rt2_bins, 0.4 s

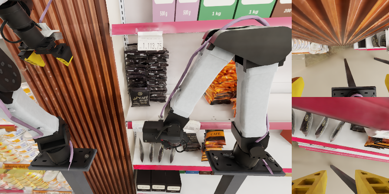R 121 -104 346, 57 -14 -81, 16 -95 27, 33. L 187 355 686, 45 0 -90, 0 -100 0, 94. Camera -271 -15 801, 86 6 -50, 5 -100 -4

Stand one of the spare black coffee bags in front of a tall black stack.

0 129 138 65 136 91 115 167 128 128 128 128 128 128 0
